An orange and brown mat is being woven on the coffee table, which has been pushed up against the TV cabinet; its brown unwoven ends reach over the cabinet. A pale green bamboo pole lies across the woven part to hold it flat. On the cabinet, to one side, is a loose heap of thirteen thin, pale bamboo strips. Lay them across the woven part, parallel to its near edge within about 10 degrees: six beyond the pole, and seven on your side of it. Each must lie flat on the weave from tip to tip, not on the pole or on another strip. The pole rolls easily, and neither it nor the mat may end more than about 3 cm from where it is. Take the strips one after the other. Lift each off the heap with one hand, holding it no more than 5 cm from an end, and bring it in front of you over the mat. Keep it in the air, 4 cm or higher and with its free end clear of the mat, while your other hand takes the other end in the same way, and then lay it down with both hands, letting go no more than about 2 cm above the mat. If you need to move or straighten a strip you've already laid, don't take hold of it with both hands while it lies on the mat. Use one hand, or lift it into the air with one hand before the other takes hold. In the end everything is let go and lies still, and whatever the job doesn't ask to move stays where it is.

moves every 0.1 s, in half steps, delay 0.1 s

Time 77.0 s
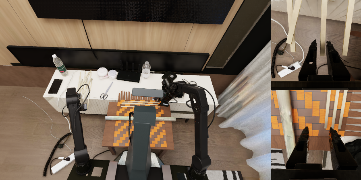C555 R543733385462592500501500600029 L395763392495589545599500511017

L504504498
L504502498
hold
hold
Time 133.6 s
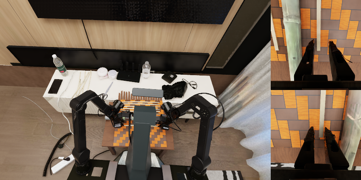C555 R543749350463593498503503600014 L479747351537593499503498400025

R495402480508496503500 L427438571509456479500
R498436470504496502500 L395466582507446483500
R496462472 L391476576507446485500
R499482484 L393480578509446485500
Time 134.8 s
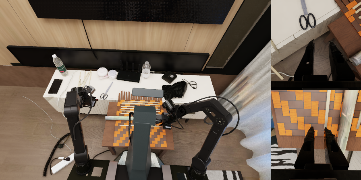C555 R542732345462592500501500600014 L430729392540571557582499443025

L395492574518450495500
L401494571518452497500
L403490571520454499500
L418492560518462499500
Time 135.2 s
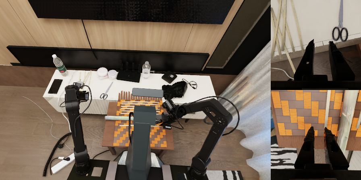C555 R542732345462592500501500600014 L408727408518560578598499478025

L431492551516468501500
L451494538510476501500
L464494529508484501500
L479494518504492500500
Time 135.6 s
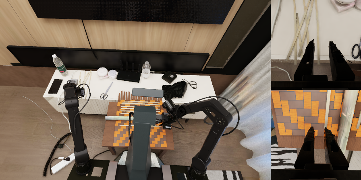C555 R542732345462592500501500600014 L396726417502553585600500498025

L491496509
L496496504
hold
hold
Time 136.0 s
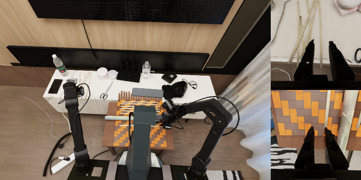C555 R542732345462592500501500600014 L395726419500551586600500500025

R500500500500498500516 L498506498494498500496
R500500500500498500516 L500514496486498501500
R500500500500500500509 L503530492472500500500
L507540491462502499500
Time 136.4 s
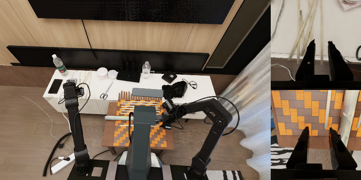C555 R542732344462592500501501600028 L394729417499558581600500501022

L509550491452502499500
L512556493446504500500
L511564491448504500500
L512564493452502499500
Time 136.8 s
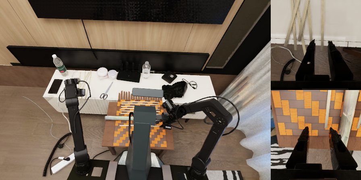C555 R542732344462592500501501600029 L394738415499580561600501500022

L510568495466502498500
L508572501478502500500
L504566500490502501500
L506560500
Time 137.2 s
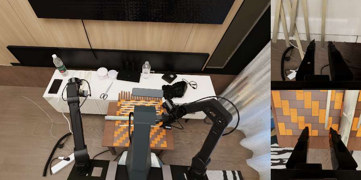C555 R542732344462592500501501600029 L395753413499592538600501500022

L504540502
L506528500
L506516498
L506508498
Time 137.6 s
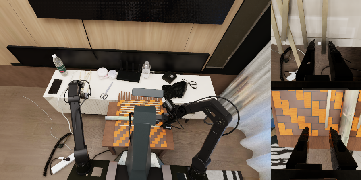C555 R542732344462592500501501600029 L395760414500592538600501499022

L506508496
L506508496
L506508496
L506506496
L506506496
L506506496
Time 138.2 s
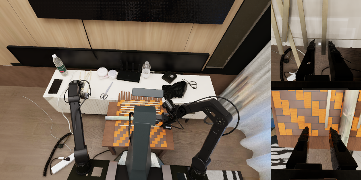C555 R542732344462592500501501600029 L395760414499592539600501499022

L504506498
L504506498
L504506498
L504506498498500498478
L504506498498500498478
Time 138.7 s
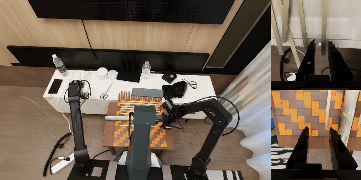C555 R542732344462592500501501600029 L396760414500592539600501499016

L498506496498500500490
L496504494498500500494
L498504496498498500494
L498504496498498500494
L498492494
L498478494
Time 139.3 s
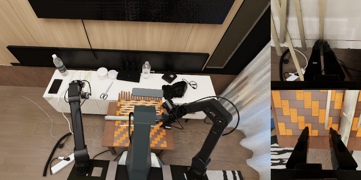C555 R542732344462592500501501600029 L396760414500592539600501499007

L499450486
L501422486
L503398464508504501494
L506388441510508501494
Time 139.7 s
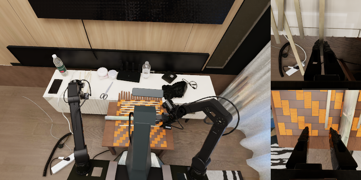C555 R542732344462592500501501600029 L397754409501594534600499499007

L517420403508516501494
L528454382506526502494
L557478402504540500494
L580486438502550500494
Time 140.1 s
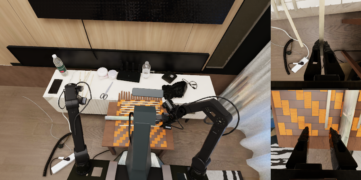C555 R542732344462592500501501600029 L402743390506593535599500483007

L597484487506558502494
L607480512508560499494
L608482500508560497494
L605482485508560499494
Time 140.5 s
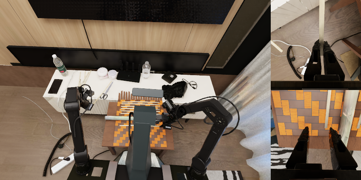C555 R542732344462592500501501600029 L417744384518594530588499452007

L602480465508558499494
L603484449506556498494
L602486435504554498494
L603486431504554498494
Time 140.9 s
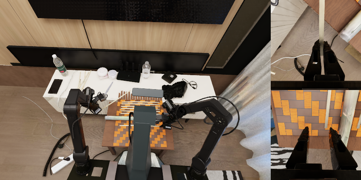C555 R542732344462592500501501600029 L439743375530593520558499419007

L603484429506554496494
L605484426506552496494
L603484427506548496494
L601486427506548494494
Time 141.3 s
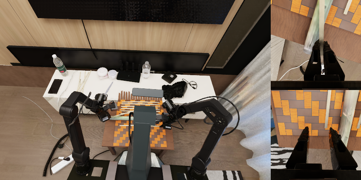C555 R542732344462592500501501600029 L458743360534594508526498404007

L588486440506540494494
L575488451506532496494
L556490466504522496494
L544490475504516494494
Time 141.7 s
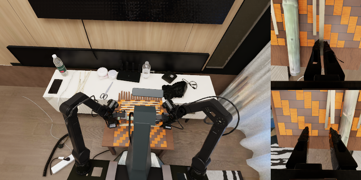C555 R542732344462592500501501600029 L472742348536593500503499400007

L526490492504506496494
L514490503504502496494
L505490508
L505490510504498496494
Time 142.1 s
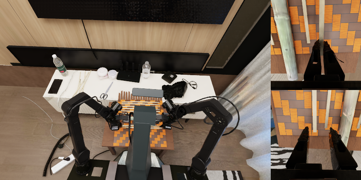C555 R542732344462592500501501600029 L477742344536593497495499400007

L505490510504498496494
L505488512506498496494
L505492508
L502492506
L502496502
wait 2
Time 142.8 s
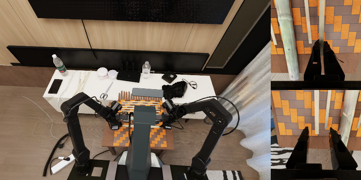C555 R542732344462592500501501600029 L477742345537593499496500400007

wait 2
R500516498500498500493
R500532496500496502493
R502552494498496500495
R505566492498496498500
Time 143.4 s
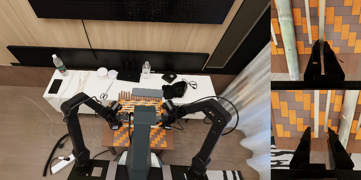C555 R541735345460592501499499600022 L477741345537593499496501400007

R505558492
R507544491496500496500
R506524496
R504512498
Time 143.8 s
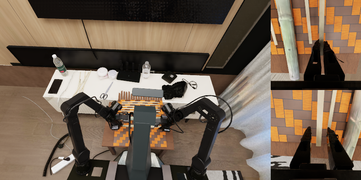C555 R541743344461592500497499600022 L477741345537593499496501400007

R504506498
R504504498
R504504500
R502502500
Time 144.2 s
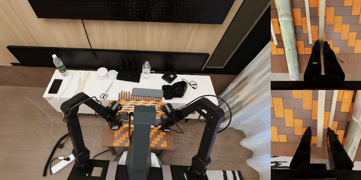C555 R542744344461592499497500600022 L477741345537593499496501400007

hold
hold
hold
R500500500500500500478
R500500500500500500478
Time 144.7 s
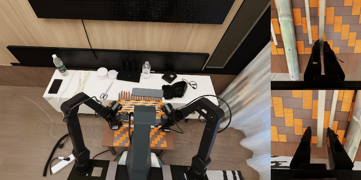C555 R542744344461592499497500600022 L477741345537593499496501400007

R500500500500500500491
R500500500500500500494
R500500500500500500494
R500500500500500500494
R500510504 L500512506
R501520508 L501524510498500498494
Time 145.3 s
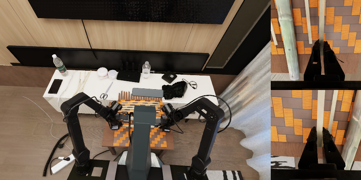C555 R542744344461592499498500600007 L477741345538593499496501400007

R501538510498498498494 L501544512
R499550512 L501560510
R498552506 L500558504
R498546500 L500552500
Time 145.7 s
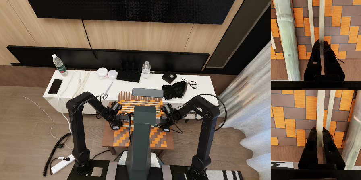C555 R543751346462593499497500600007 L478749347538592500496501400007

R500534498 L500536498
R498524498 L500528498
R498512498 L500514500
R498504498 L500508498
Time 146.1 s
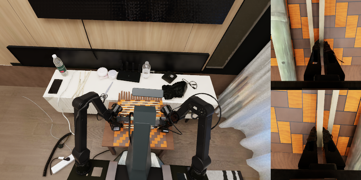C555 R543756346463593499497500600007 L478755347538592499496500400007

hold
hold
hold
hold
hold
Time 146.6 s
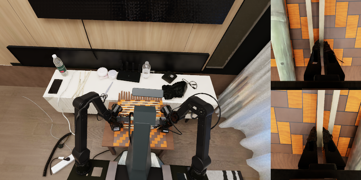C555 R543757346462593499497501600007 L478755347538592499496500400007

hold
hold
hold
R498498500500500500514 L500496500500500500540
R500494500500500500508 L500490500500500498540
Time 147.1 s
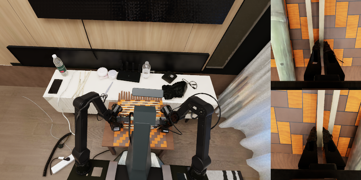C555 R543757346462593498497501600008 L478756347538592499496500400011

R500476500 L498474502500498500540
R500456502 L498458502502498500540
R496416506 L495422510504496498531
R497384510506502502500 L493396515504496498517
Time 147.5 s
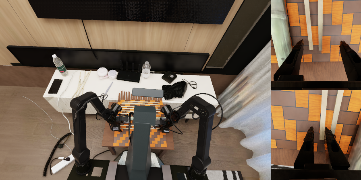C555 R543753345463593495496503600014 L477751346538592497496499400069

R494386496508504503500 L457410545505480490500
R493400480508508505500 L423438572505466482500
R496436468506506504500 L388468584503456486500
R496462470504504504500 L382476583503456488500
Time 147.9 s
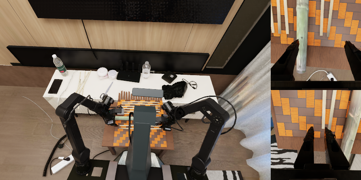C555 R542735342463593498500502600014 L468737354547588504508499400079

R499482482 L382480587505456488500
R501492492 L382482587507456487500
R502496500 L382486585507456489500
L381492581505456490500
